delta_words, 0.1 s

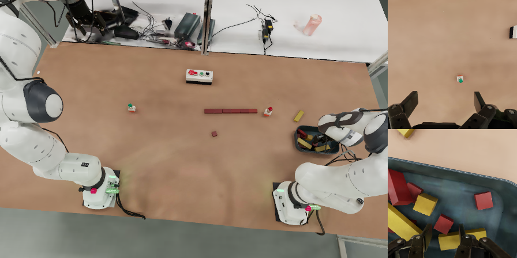R 768 1133 400, -1 100 -2, 100 1 10, 47. L -445 695 761, 8 100 -1, 99 -8 -11, 88. Camera 1178, 1 92 39, 100 -2 0

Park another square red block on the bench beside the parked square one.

R down 11 away 6 tipaway 1 tipright 1 open 1
